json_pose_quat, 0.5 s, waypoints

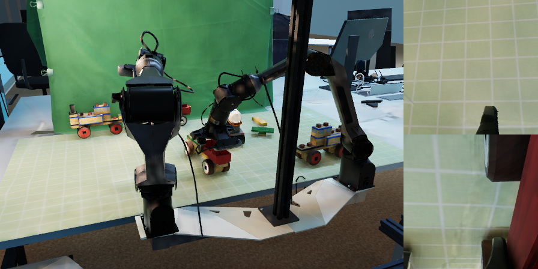R 247 76 69, 49 7 -87, -11 99 2, 52. L 229 307 215, 66 11 -74, 0 -99 -15, 52. Camera -689 424 499, 88 -31 -36, -33 -94 0
{"right": {"position": [0.247, 0.076, 0.069], "rotation": [0.254, -0.049, 0.966, 0.022], "gripper": 0.052}, "left": {"position": [0.229, 0.307, 0.215], "rotation": [0.069, -0.934, 0.028, -0.351], "gripper": 0.052}}

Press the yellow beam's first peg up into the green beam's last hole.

{"right": {"position": [0.246, 0.070, 0.066], "rotation": [0.248, -0.045, 0.968, 0.011], "gripper": 0.072}, "left": {"rotation": [0.070, -0.933, 0.028, -0.351]}}
